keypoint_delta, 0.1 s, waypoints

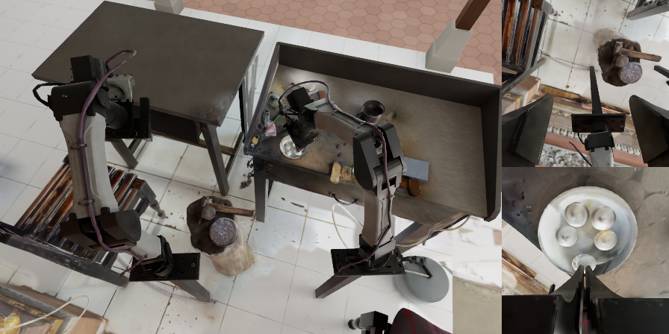R 150 882 584, -16 95 28, 86 -1 50, 2. L -327 626 456, 1 88 48, 100 -1 1, 87. Camera 929, -2 87 50, 100 2 0

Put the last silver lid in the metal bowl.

R499518503503501503495501498 L500500500
